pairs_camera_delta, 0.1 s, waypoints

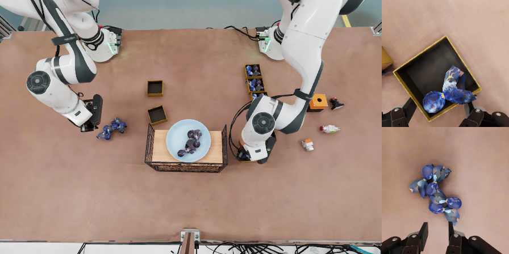R -444 -15 888, 2 34 94, 7 94 -35, 33. L 248 111 930, 5 37 93, -51 81 -29, 74. Camera 934, -2 -35 -94

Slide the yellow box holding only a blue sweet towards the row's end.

R: position x=+0 y=-1 z=+0 rotation rx=+0.0 ry=-0.3 rz=-0.6 grip=-1 | L: position x=-3 y=+1 z=+1 rotation rx=+1.1 ry=-1.8 rz=+0.6 grip=-1
